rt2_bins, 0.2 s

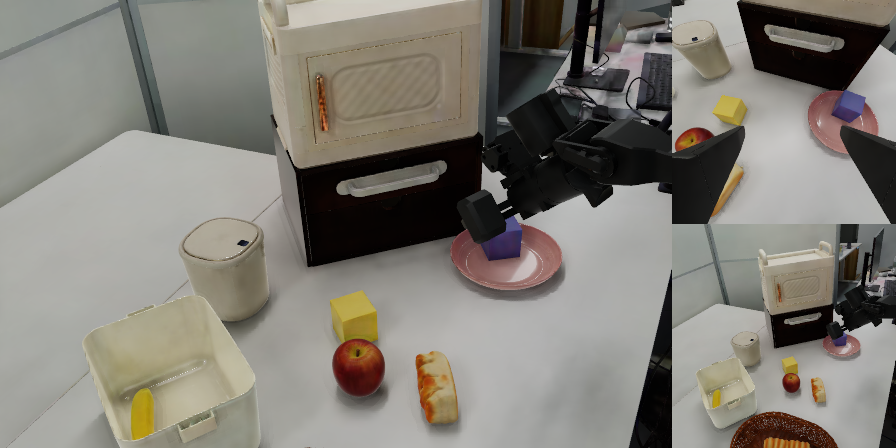R 481 -126 243, 68 -29 -67, -38 -92 1, 86. Camera 163 680 797, 50 -67 -55, -83 -55 -8

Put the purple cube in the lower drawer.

0 151 79 100 128 129 99 0
